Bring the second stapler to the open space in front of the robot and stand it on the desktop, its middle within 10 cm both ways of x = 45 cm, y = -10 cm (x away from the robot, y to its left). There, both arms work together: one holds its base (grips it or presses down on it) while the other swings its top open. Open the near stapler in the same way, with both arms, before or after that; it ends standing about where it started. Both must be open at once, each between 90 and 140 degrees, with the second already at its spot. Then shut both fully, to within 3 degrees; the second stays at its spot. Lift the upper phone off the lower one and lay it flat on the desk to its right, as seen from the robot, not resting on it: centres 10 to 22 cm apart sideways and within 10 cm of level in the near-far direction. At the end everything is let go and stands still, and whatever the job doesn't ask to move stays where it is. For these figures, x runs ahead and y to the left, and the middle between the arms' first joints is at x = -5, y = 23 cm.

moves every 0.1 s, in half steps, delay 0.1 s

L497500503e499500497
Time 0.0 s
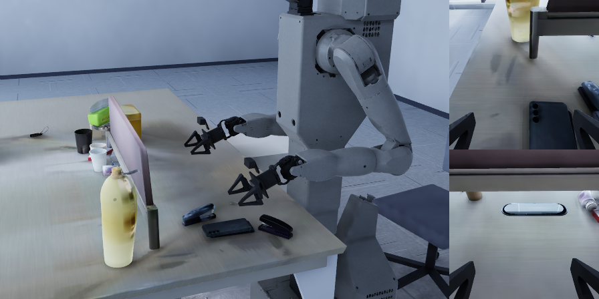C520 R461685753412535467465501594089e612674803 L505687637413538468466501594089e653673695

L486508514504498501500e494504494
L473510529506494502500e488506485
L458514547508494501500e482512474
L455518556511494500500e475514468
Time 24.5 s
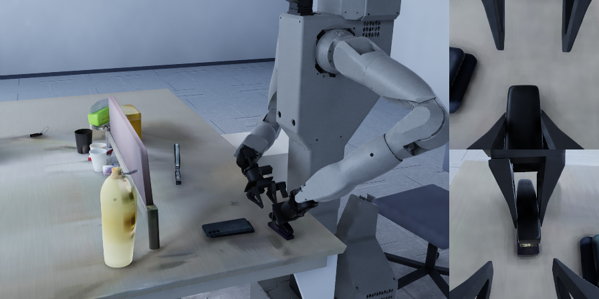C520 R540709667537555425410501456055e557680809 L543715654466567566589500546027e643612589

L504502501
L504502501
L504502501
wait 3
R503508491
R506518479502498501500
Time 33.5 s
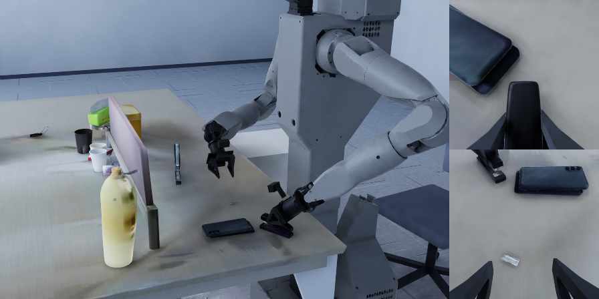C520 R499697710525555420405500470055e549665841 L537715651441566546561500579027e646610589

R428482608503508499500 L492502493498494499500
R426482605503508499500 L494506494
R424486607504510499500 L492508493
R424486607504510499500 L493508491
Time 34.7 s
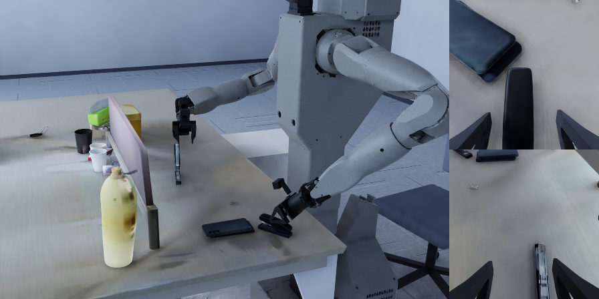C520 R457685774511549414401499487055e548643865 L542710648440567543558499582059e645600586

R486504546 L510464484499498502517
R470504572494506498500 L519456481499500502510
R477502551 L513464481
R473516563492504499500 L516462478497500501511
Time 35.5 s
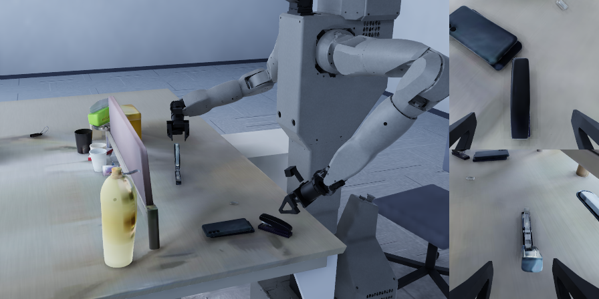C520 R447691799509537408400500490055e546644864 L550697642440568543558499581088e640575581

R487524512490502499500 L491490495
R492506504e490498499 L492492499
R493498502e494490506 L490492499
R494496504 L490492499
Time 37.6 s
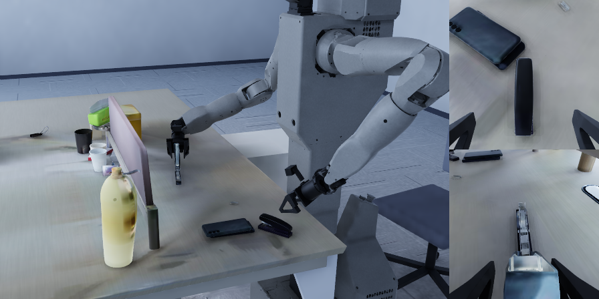C520 R447707786507531405400502493045e544653854 L550696641440567543557500582089e639573581

R499496497500500500485
hold
hold
hold
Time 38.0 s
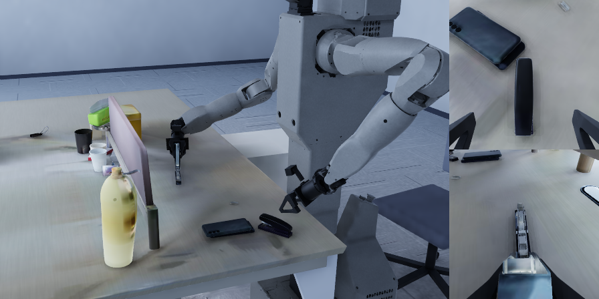C520 R447706786507531405400501494027e544652855 L550696641440567543557500582089e639573581

R500494494510500501507
R501490490518500502500
R503486484531498503500
R504486482537498503500
R503484480539498503500
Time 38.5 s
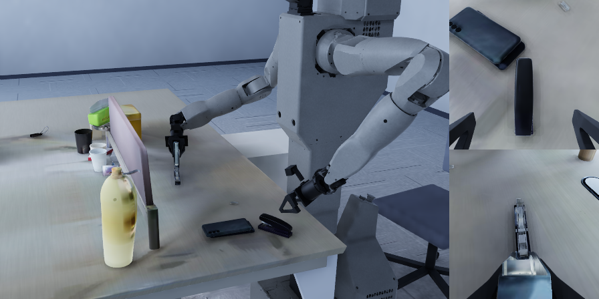C520 R446704784505546411400501494027e543649859 L550696641440567543557500582089e639573581

R505484480537498503500
R504486478537500503500
R504490476537498503500
R501488473537498503500
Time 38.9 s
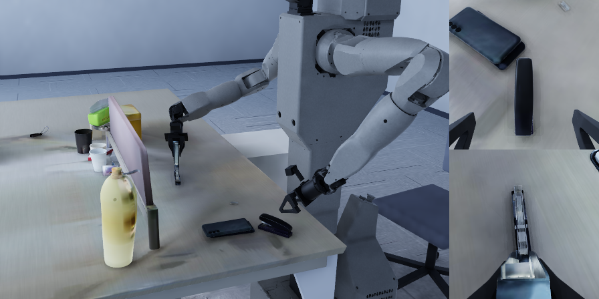C520 R447703780504569428400501495027e540642864 L550696641440567543557500582089e639573581

R497486473537498505500
R497486471537498505500
R496488471537498505500
R494488470537500505500
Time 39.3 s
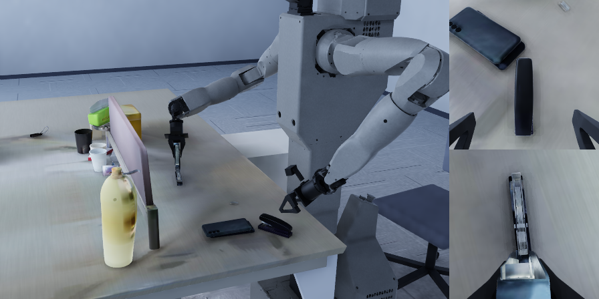C520 R448703776504586450400502495027e534638863 L550696641440567543557500582089e639573581

R492488469537500505500
R493494459520498505500
R491498448
R499510442
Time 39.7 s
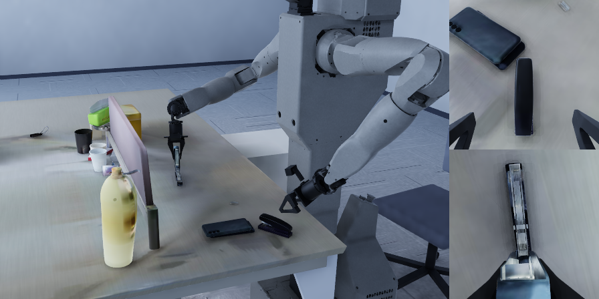C520 R447703770503595469400501494027e526639859 L550696641440567543557500582089e639573581

R502522448
R505532451
R505540457
R504550465
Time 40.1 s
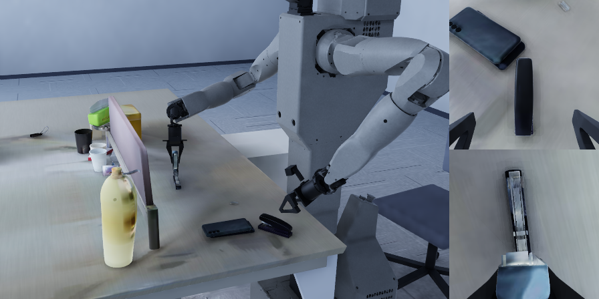C520 R447704760502594467400499493027e524644853 L550696641440567543557500582089e639573581

R508564473
R507566487
R508564501506504496500
R509552505504502495500
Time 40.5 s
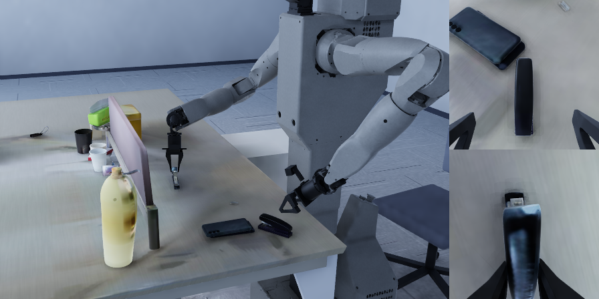C520 R447712753500594465400498493027e524649847 L550696641440567543557500582089e639573581

R507544505
R508530503
R509524505
R509524505
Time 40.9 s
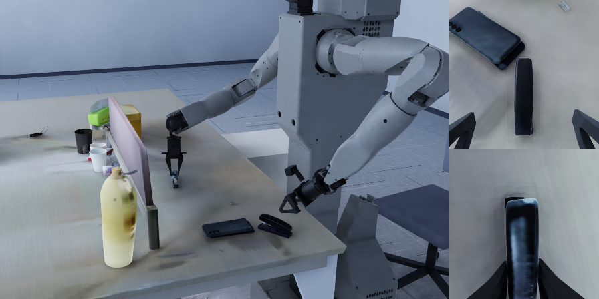C520 R446715754502594466400499493027e524650846 L550696641440567543557500582089e639573581

R509524505
R509524505
R509524505
R509524505
R509524505
R509524505503502499530
R509524505503502499530
R512518502503500497519
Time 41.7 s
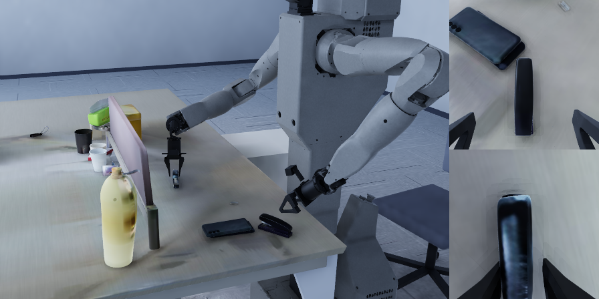C520 R446717755501594467400499494045e525651846 L550696641440567543557500582089e639573581

R503502497
R497496497
R496496499
R498496499
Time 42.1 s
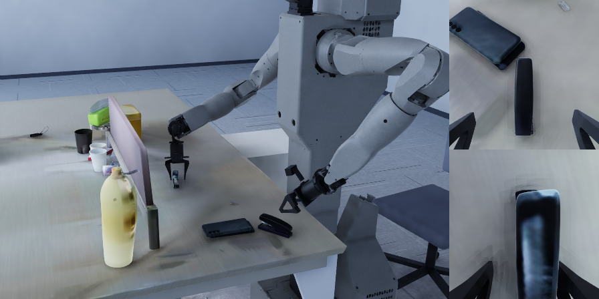C520 R449721755503595468400501493055e525651846 L550696641440567543557500582089e639573581

R498484499499496502500
R500474500501492503500
R501448498502484505500
R500424494504474508500
R515430465505464510507
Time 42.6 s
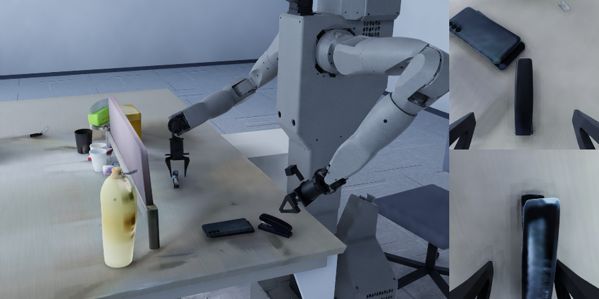C520 R450715754505595469401500486055e523649846 L550696641440567543557500582089e639573581

R524446439506460513507
R544468405506454513512
R561480384506450513509
R563486376506448513512
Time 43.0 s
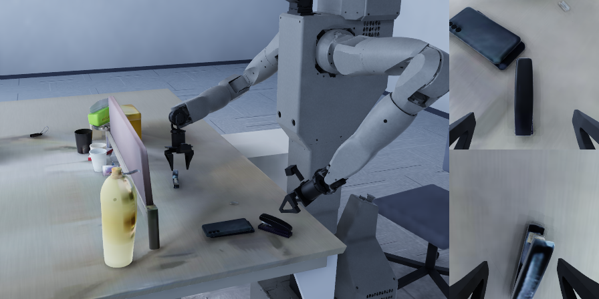C520 R455706743504597476409493459065e516646843 L550696641440567543557500582089e639573581

R561482377504448512508
R554478379504450512512
R554476379504450514509
R553478376504450514513
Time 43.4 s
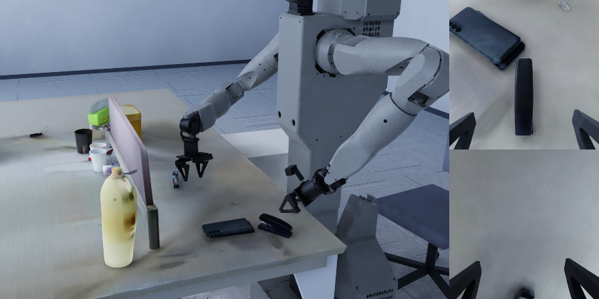C520 R469706721504599484430492429079e509651829 L550696641440567543557500582089e639573581

R557480376504450512509
R561484377504450512505
R558484378504450512500e455494393
R555488382506452513500e454486390
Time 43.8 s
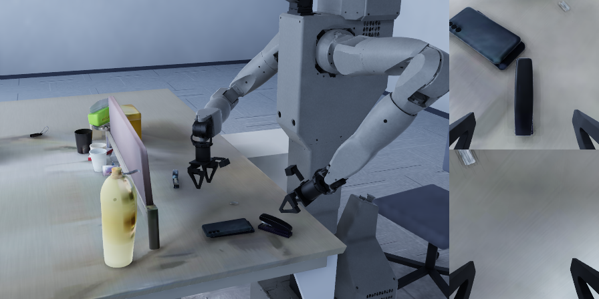C520 R481703698501599488460489409088e503653810 L550696641440567543557500582089e639573581

R553486381508452513500
R555484375506452513500
R560484375504450512500
R561488377506450513500e476468370
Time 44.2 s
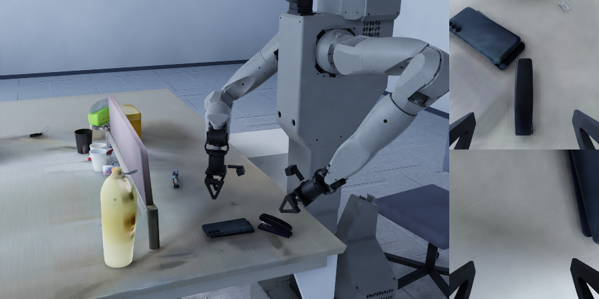C520 R492703676495600493493493401088e496651788 L550696641440567543557500582089e639573581

R564492380508450513500e477460367
R548492390506456513500
R539498397503462510500
R520518433502478507500
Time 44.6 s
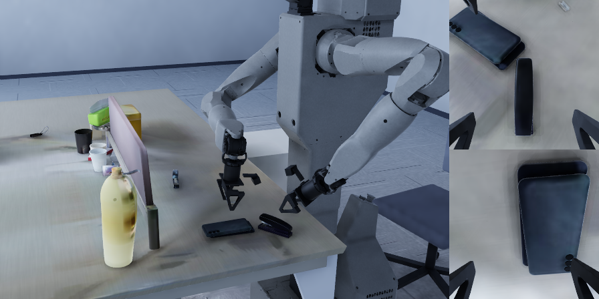C520 R503703656489599496525499403088e494647767 L550696641440567543557500582089e639573581

R505536468501490503500e500486464
R491538497e493488489
R485530507
R491508501
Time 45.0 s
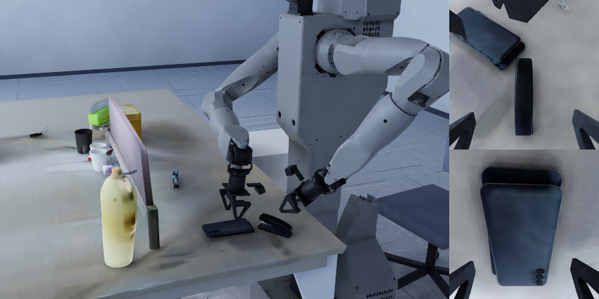C520 R505709649488599496532500405088e495645758 L550696641440567543557500582089e639573581

R494500500
hold
hold
R494510498
R491518497
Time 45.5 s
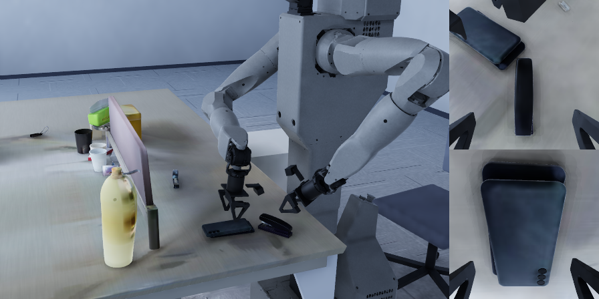C520 R504709649488599496532500405088e495645758 L550696641440567543557500582089e639573581

R487530495
R487536493
R492530493
R499526497
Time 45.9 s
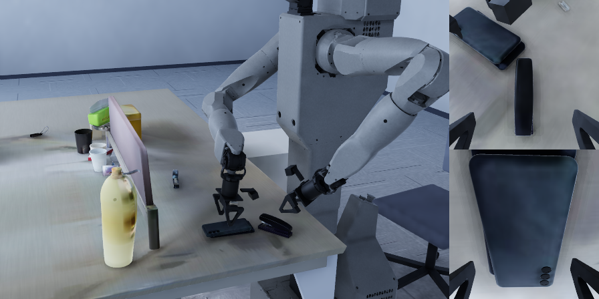C520 R499713648487599495531500405088e495645757 L550696641440567543557500582089e639573581

R500524500
R498524499
R501518498e518518498
R503512499e517518500
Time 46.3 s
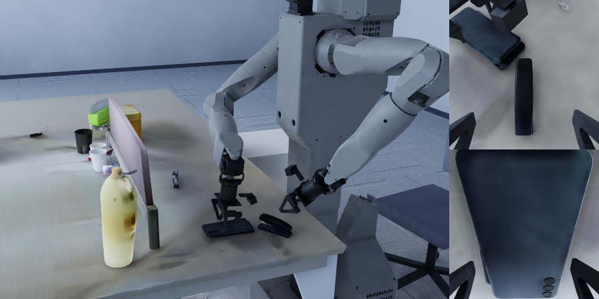C520 R498718647487599495531500405088e496646756 L550696641440567543557500582089e639573581

R513512500501498498460
R506506500501498498460
R504502501500500500460
R502502501502500501460
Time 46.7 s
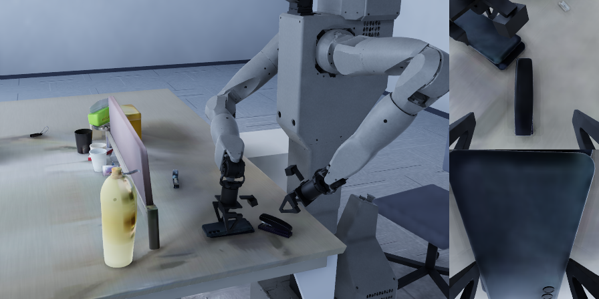C520 R499719647488599495532499405079e498648757 L550696641440567543557500582089e639573581

R502502501502500501460
R502492501
R502484501
R501474503
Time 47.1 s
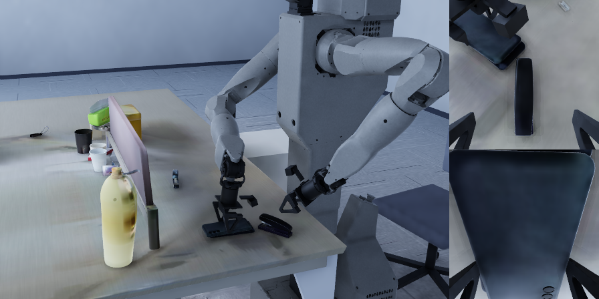C520 R499719647487599496532500405079e498648756 L550696641440567543557500582089e639573581

R502466501
R499464496
R493468495
R494482498
